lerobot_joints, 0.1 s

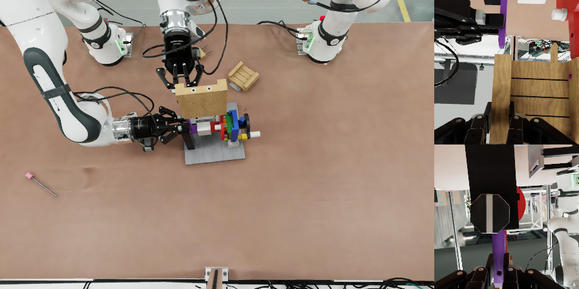R joints 12 30 6 -117 99 98 35, 493 -89 239, -12 99 1, -99 -12 6, 16. L joints -67 27 -2 -91 79 113 66, 480 -77 369, 93 9 -36, -11 99 -4, 24. Camera 827 30 932, -34 -2 -94, 0 100 -2
{"right_j1.pos": 12.1, "right_j2.pos": 30.4, "right_j3.pos": 6.0, "right_j4.pos": -117.4, "right_j5.pos": 98.5, "right_j6.pos": 97.6, "right_j7.pos": 34.8, "right_grip.pos": 18, "left_j1.pos": -66.7, "left_j2.pos": 26.7, "left_j3.pos": -2.2, "left_j4.pos": -91.0, "left_j5.pos": 79.4, "left_j6.pos": 113.2, "left_j7.pos": 65.5, "left_grip.pos": 27}

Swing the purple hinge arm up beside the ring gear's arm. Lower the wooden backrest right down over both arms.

{"right_j1.pos": 12.1, "right_j2.pos": 30.4, "right_j3.pos": 6.0, "right_j4.pos": -117.4, "right_j5.pos": 98.5, "right_j6.pos": 97.6, "right_j7.pos": 34.8, "right_grip.pos": 0, "left_j1.pos": -66.7, "left_j2.pos": 27.2, "left_j3.pos": -2.1, "left_j4.pos": -91.1, "left_j5.pos": 79.7, "left_j6.pos": 113.6, "left_j7.pos": 65.0, "left_grip.pos": 0}
